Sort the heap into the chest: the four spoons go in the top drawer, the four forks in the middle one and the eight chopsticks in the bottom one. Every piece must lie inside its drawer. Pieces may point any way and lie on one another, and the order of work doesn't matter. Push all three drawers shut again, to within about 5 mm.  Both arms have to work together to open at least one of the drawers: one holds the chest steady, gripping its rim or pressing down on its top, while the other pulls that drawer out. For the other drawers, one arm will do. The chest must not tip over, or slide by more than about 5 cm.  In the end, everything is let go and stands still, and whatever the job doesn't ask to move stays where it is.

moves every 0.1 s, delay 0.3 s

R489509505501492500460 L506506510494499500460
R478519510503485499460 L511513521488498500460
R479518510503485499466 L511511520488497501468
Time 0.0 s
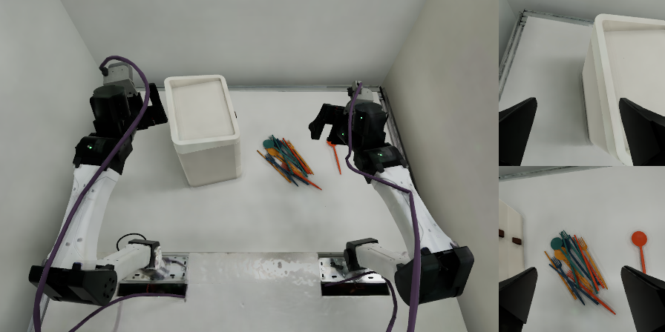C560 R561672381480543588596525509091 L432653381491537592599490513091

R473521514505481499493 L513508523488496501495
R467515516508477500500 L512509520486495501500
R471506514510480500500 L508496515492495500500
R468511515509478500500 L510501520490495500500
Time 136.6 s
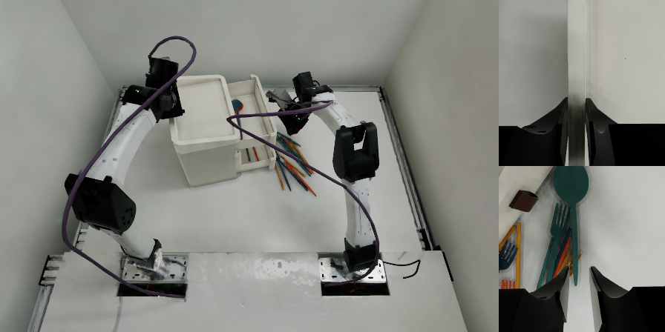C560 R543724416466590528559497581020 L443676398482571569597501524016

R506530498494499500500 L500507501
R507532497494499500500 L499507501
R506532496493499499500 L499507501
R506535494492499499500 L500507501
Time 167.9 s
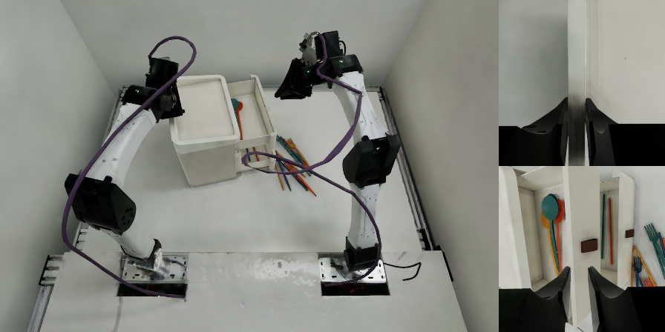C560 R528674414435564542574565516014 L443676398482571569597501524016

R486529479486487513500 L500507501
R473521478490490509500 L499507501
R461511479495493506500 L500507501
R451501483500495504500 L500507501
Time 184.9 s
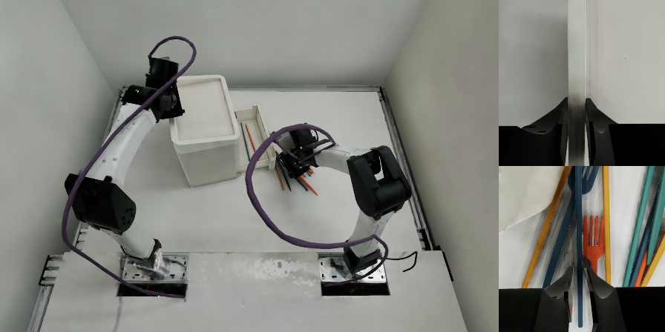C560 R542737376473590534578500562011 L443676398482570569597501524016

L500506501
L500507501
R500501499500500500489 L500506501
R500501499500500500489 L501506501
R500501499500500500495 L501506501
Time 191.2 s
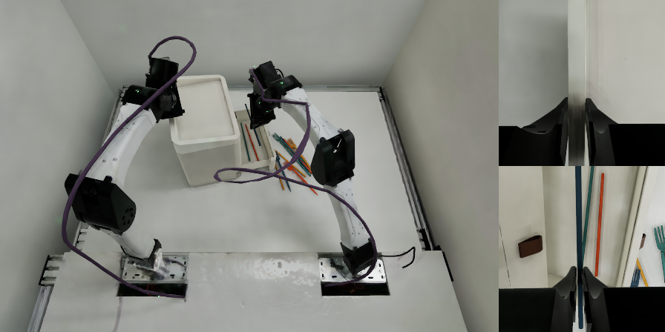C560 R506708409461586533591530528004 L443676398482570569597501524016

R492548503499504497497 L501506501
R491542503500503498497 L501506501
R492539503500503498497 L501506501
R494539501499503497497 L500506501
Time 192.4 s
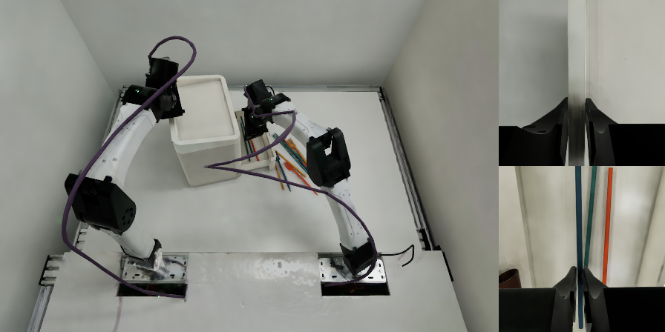C560 R502724409463586534592530525004 L443676398482570569597501524016

R499529497497502496500 L500507501
R499529496497503496500 L500506501
R499528496497503496500 L501506501
R499527496497503496500 L501506501
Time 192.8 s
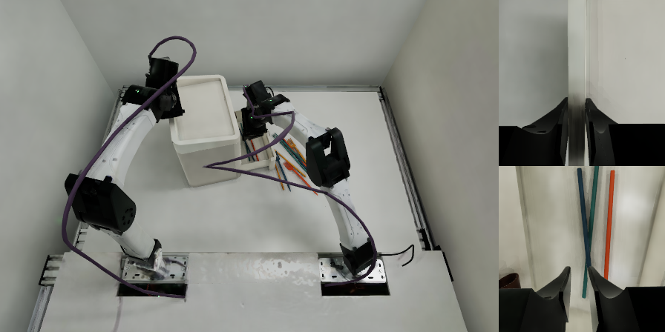C560 R501725409462586534592530526016 L443676398482570569597501524016

R499526496497502496500 L501506501
R499526496497502496500 L500506501
R499526496497502496500 L500506501
R499526496497502496500 L500506501
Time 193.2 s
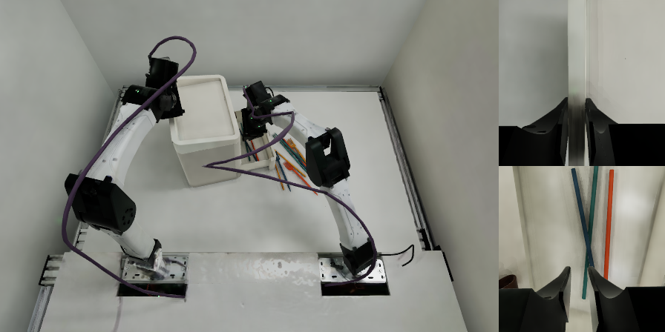C560 R501725409462586534592530525016 L443676398482570569597501524016

R499527496497502496500 L501506501
R499524497497502497500 L501507501
R499516498498502498500 L501506501
R500508500 L500506501
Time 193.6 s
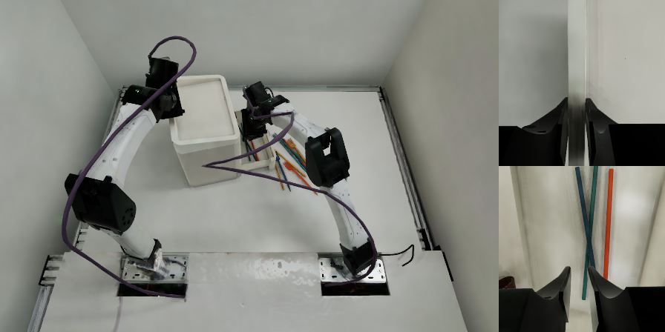C560 R501727409463587534592529525016 L443676398482570569597501524016

R501505501 L500506501
R501504501 L500506501
R501505501 L501506501
R501504501 L501506501
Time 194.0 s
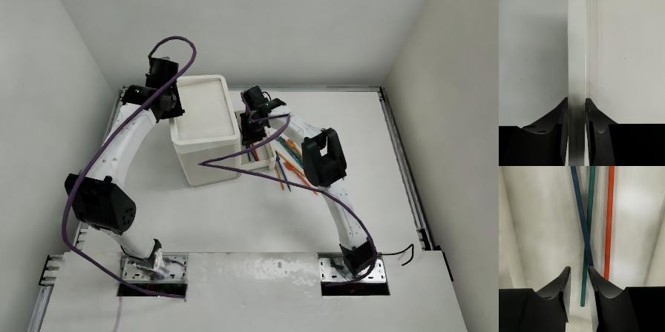C560 R501731408465588532593528524016 L443676398482570569597501524016

R501504501 L501506501
R500504501 L500506501
R501505501 L500506501
R500504501 L500507501
R500504501 L501506501
R500504501 L501506501
R500505501 L501506501
R500504501 L500506501
R500504501 L500506501
R500504500 L500507501
R500504500 L500506501
R500504500 L500506501
R502488501 L500506501
R504473501 L501506501
R508456502 L501507501
R513442504 L501506501
R529446506 L500506501
R545456505 L500506501
R558475504497500497500 L500506501
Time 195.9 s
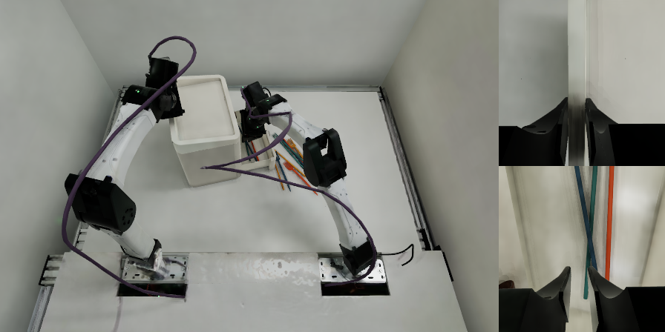C560 R500724409465588533593528524016 L443676398482570569597501524016

R561482503497499498500 L500506501
R551479501 L500506501
R544474491502495500500 L501507501
R540472484504495499500 L501506501
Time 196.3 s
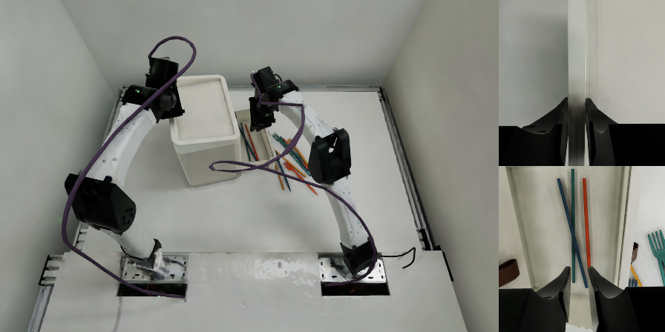C560 R511716413468589534594527520016 L443676398482570569597501524016

R537472480504494498500 L501506501
R531471477507495497500 L500506501
R527474474509495496500 L500506501
R528481468508497494500 L500506501
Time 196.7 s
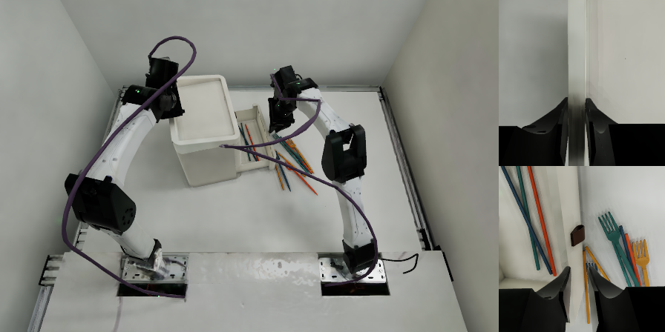C560 R526717412472591530596524517016 L443676398482570569597501524016

R520484466509497493500 L501507501
R512488467510498492500 L501506501
R507493465510498492500 L501506501
R496497464509498492500 L500506501
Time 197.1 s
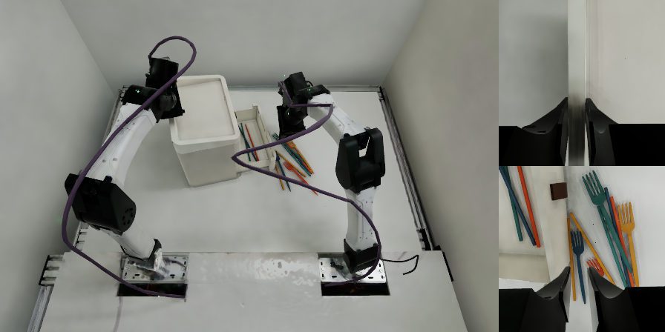C560 R535713399475592529596519520016 L443676398482570569597501524016

R489500465508499493500 L500506501
R487501467508501493500 L500506501
R489507472508502494500 L501506501
R493510478507503496500 L501507501
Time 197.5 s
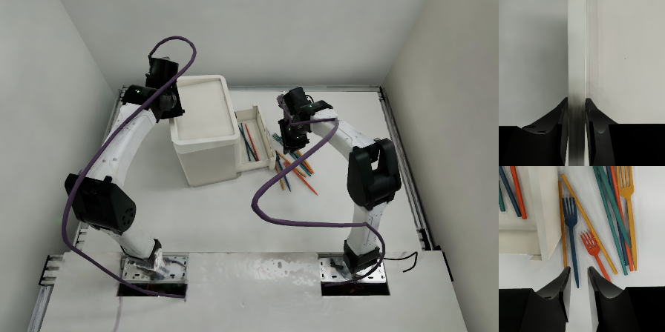C560 R537715386482593532597510524016 L443676398482570569597501524016

R496510486507504497500 L500507501
R498506494506504498500 L500506501
R499504499506504500500 L500507501
R500503503506503501500 L501506501
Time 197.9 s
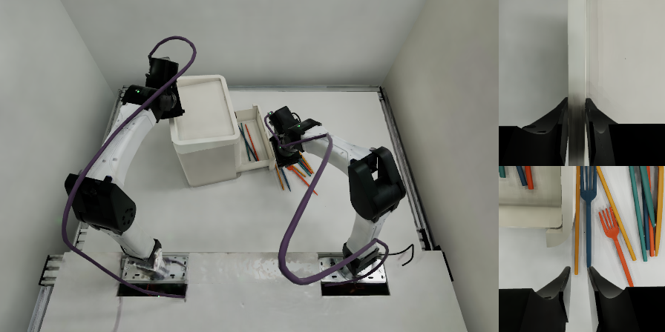C560 R532720375488593534596502527016 L443676398482570569597501524016

R501504503505503501500 L500506501
R501503503504502501500 L500507501
R501502503504501501500 L500506501
R501504502503501500500 L501507501
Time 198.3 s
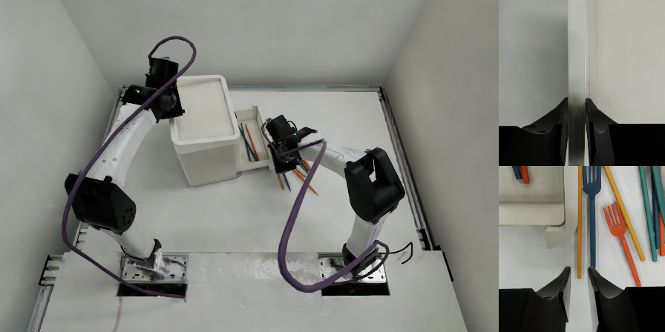C560 R531725373490593536597500525016 L443676398482570569597501524016

R502506501 L501506501
R502506501 L501507501
R502505501 L500506501
R502504499 L500506501
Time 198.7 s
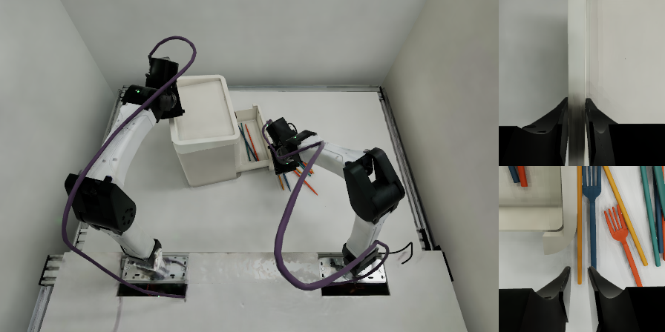C560 R531727374490592538597501525016 L443676398482570569597501524016

R503503499 L500506501
R503503499 L501506501
R503503498 L501506501
R503503498 L501506501
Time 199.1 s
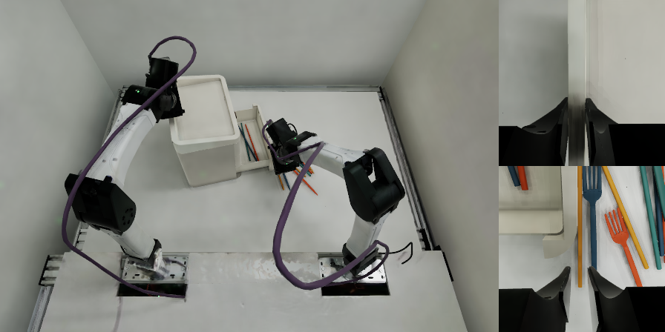C560 R531727374489591539597501525016 L443676398482570569597501524016

R503503498 L500507501
R503503498 L500506501
R503503498 L500507501
R504503498 L501506501
R503503498 L501506501
R503502499 L501506501
L500506501
L500506501
R501505499 L500507501
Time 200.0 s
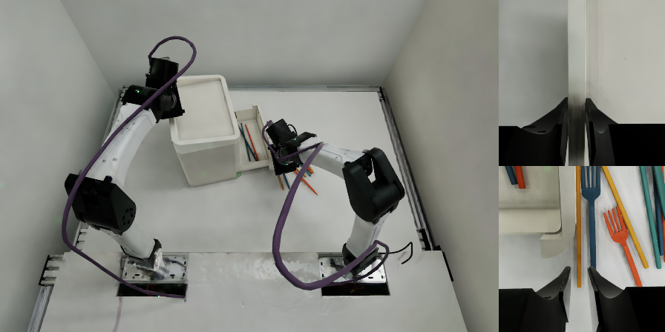C560 R531728374490591539597500524016 L443676398482570569597501524016

R501508498 L501506501
R501510498 L501507501
R500509499 L501506501
R499509500 L500506501
R500510501 L500507501
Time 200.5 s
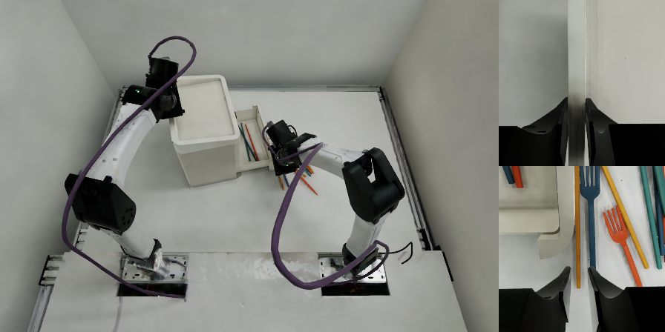C560 R532729373490591539597500524016 L443676398482570569597501524016

R500511500 L500506501
R500509500 L501506501
R500505501 L501506501
R500502501 L501506501
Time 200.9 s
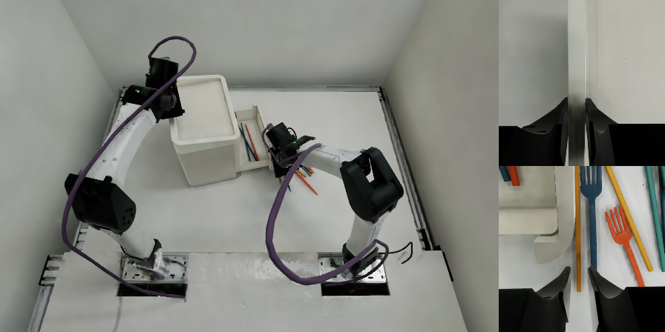C560 R532731373490591539597500524016 L443676398482570569597501524016

L500506501
L500507501
L500506501
L501506501
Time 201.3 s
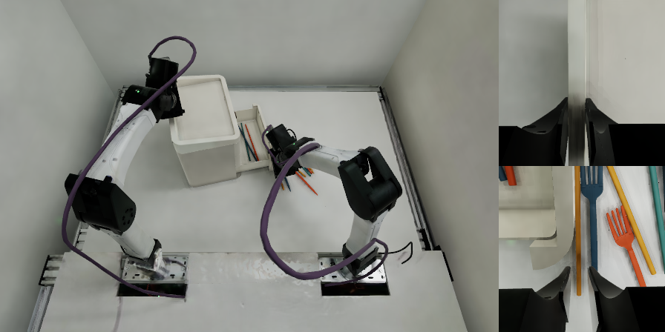C560 R532732373490591539597500524016 L443676398482570569597501524016

R501502500 L501506501
L501506501
R500502499 L500506501
L500506501
L500506501
L501506501
R500503499 L501506501
R500505499 L501507501
R500508499 L500506501
R499509500 L500507501
R499507501 L500506501
R499506501 L500506501
R499506502 L500506501
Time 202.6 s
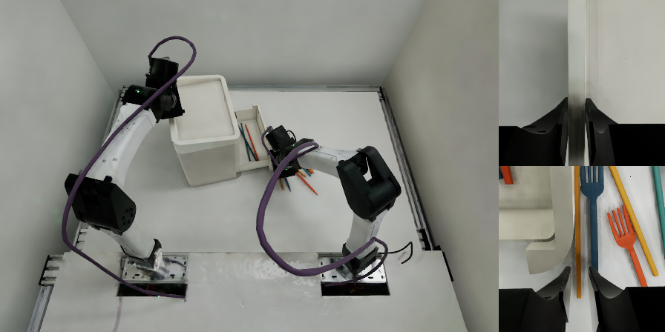C560 R532734373491592539597500524016 L443676398482570569597501524016

R499505501 L501506501
R499507501 L501506501
R500500500 L501506501
L500506501
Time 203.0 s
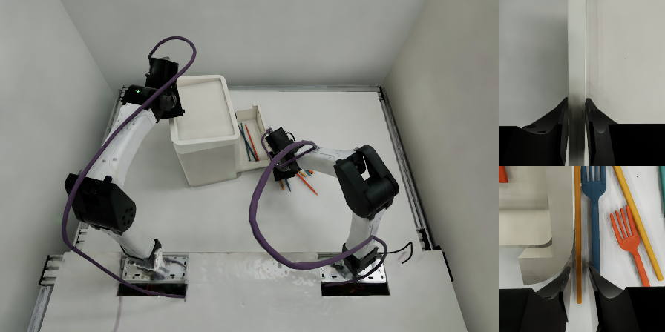C560 R532737373491592539597500524016 L443676398482570569597501524016

R501499499 L500506501
L500507501
R501499499499500500484 L500507501
R501499499499500500484 L501506501
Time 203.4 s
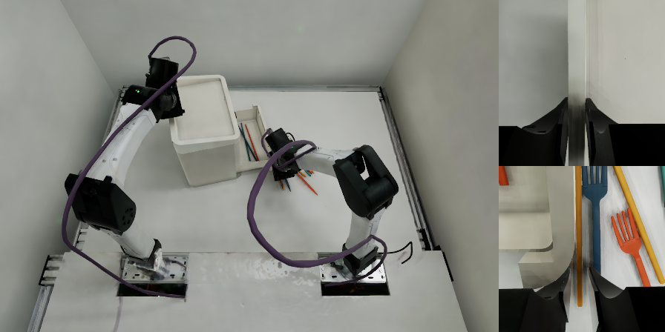C560 R532737373490591540597500524016 L443676398482570569597501524016

R501499498499500500491 L501506501
R500500498 L501506501
R500500498 L500506501
R501499498 L500506501
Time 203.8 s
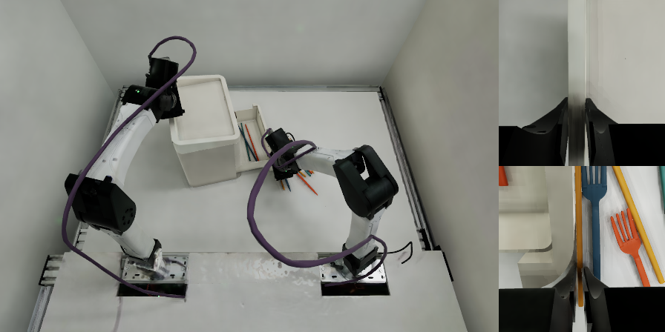C560 R532737373491591540597500524005 L443676398482570569597501524016

R503490499 L500506501
R506481500 L501506501
R512471501 L501506501
R516461503 L501506501
R514450504 L500507501
R508442506502498502496 L500506501
R502453504502497502496 L500506501
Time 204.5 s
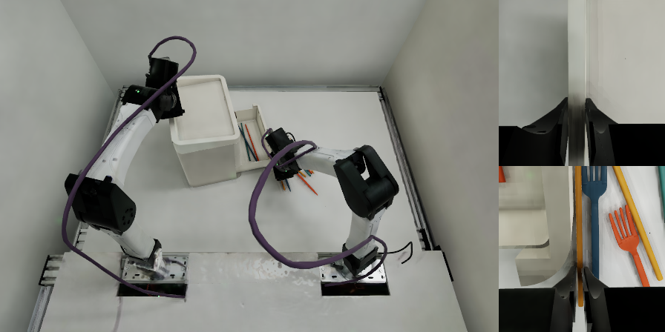C560 R533736372492592538597499523005 L443676398482570569597501524016

R501467500501497502496 L501507501
R502481498499497501496 L501506501
R502486498499497501496 L501506501
R500485500500497502496 L500506501
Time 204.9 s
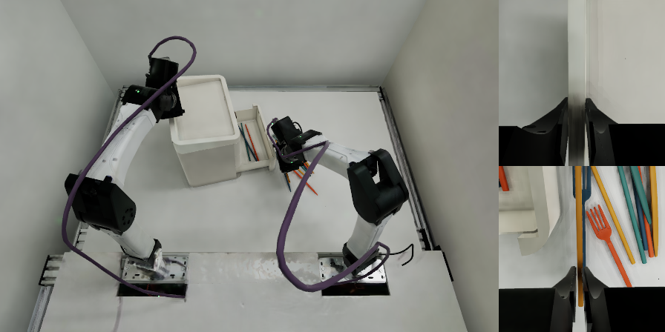C560 R536725375493591540598499521005 L443676398482570569597501524016

R498485502501497502496 L500506501
R498485502501497503496 L500506501
R498484503502497503496 L501506501
R498484503502497503496 L501506501
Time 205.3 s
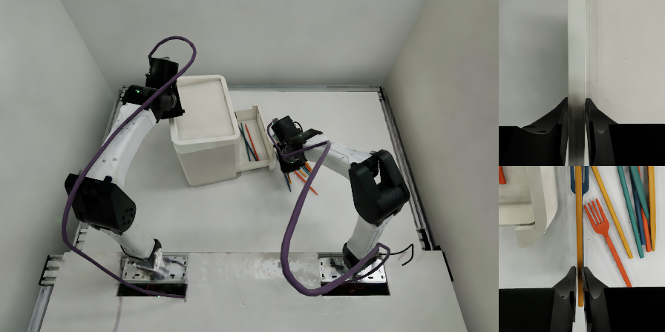C560 R536725373494592538598498521005 L443676398482570569597501524016

R498484503502497503496 L501506501
R498484503502497503496 L500506501
R498484503502497503496 L500506501
R497484503502497503496 L500506501
R498485503502497503496 L501506501
R498484503502497503496 L501506501
R498484503502497503496 L501506501
R497485503502497503496 L500506501
R498484503502498503496 L500506501
R498484503502498503496 L500506501
R498484503502498503496 L500506501
R498484503502498503496 L500506501
R498484503502498503496 L500506501
R498485503502498503496 L501506501
R497487503502498502496 L501506501
R498492503 L501506501
R500497501 L500506501
L500506501
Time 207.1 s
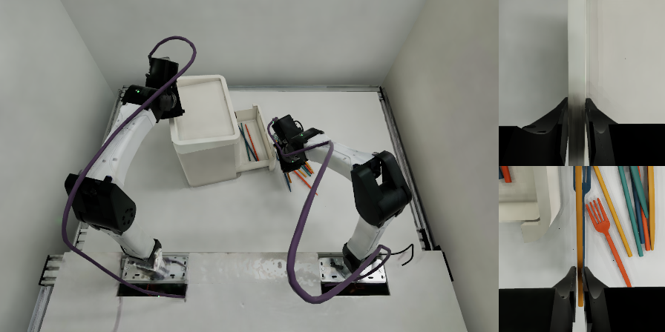C560 R536722373492592539597499523005 L443676398482570569597501524016

L500506501
L501506501
L501506501
R506488519499499501496 L501506501
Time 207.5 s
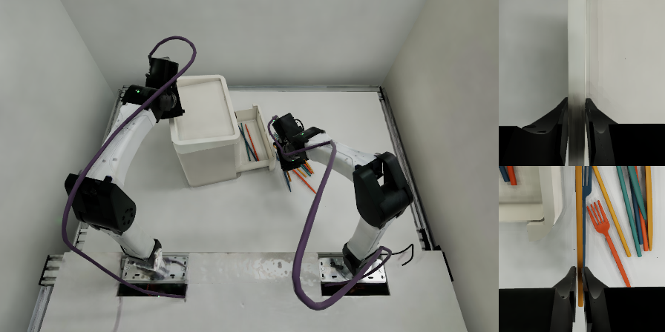C560 R536721374491592539597499523005 L443676398482570569597501524016

R513477537 L500506501
R513473549 L500507501
R511483546497499500496 L501506501
R506497531493497498496 L501506501
R493506524491496498496 L500506501
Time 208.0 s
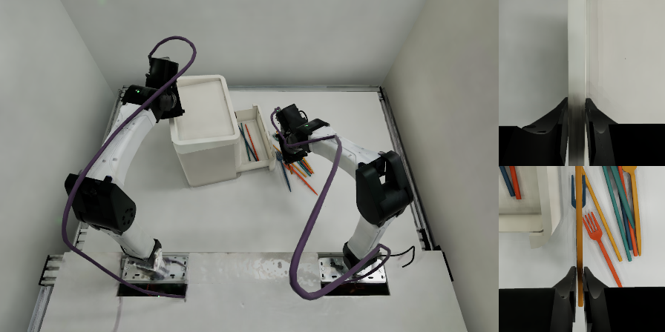C560 R537714381489590542597501523005 L443676398482570569597501524016

R483508524491497498496 L500506501
R477509525492497499496 L500507501
R470513518493498499496 L501506501
R462517507493498498496 L501507501
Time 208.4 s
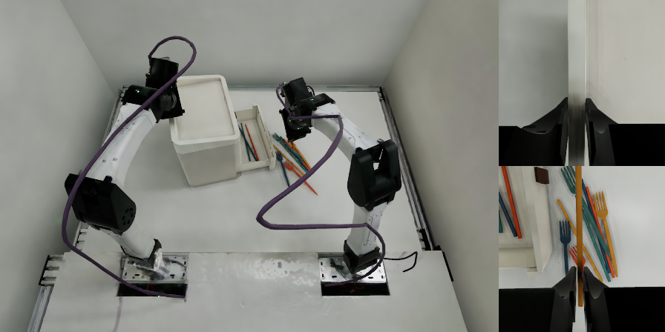C560 R539707395489589544598501522005 L443676398482570569597501524016

R458518499493499498496 L501506501
R454520492493500498496 L500507501
R455521488494502498496 L500506501
R463522486494504498496 L500506501
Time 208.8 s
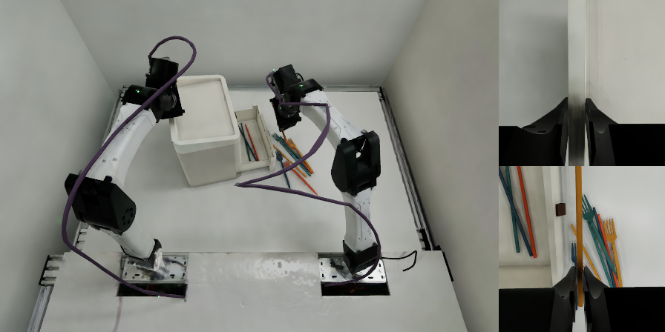C560 R530705405487590542597503525005 L443676398482570569597501524016

R470534487495504497496 L501506501
R476544490496505497496 L501506501
R485544494497505497496 L500506501
R492550498498505497496 L500506501
